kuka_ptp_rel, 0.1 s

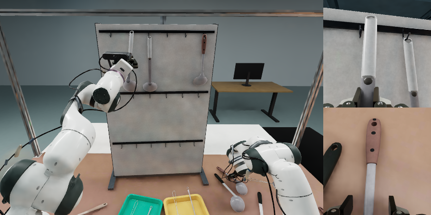R joints 18 37 -18 -113 81 161 -92, 677 -525 35, 45 20 -87, 39 -92 0, 51. L joints 65 -36 -70 -90 -8 186 -26, 590 182 930, 94 -17 30, -17 -99 -1, 19. Camera -394 -2 1057, 92 1 -38, 2 -100 0

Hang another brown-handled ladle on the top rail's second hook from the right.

R: GRIP(47.8)
L: GRIP(0.2)
